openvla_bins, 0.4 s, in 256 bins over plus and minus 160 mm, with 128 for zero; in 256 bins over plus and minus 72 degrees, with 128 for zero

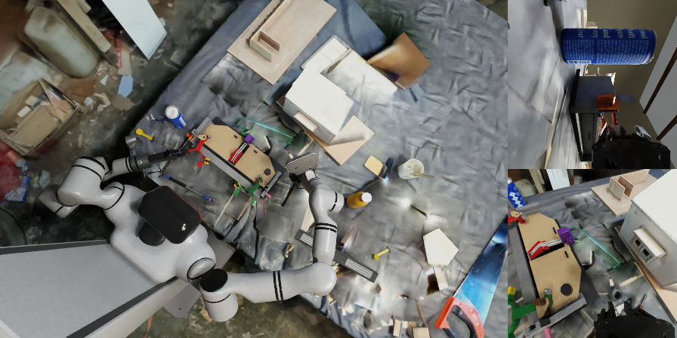R 160 1 1217, -13 -26 96, 92 -39 2, 24. L -255 -65 1263, 97 -23 4, 0 -17 -99, 14. Camera 1321, 0 -17 -98

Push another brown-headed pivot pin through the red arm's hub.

151 128 151 128 131 157 94 128 128 128 128 128 128 0
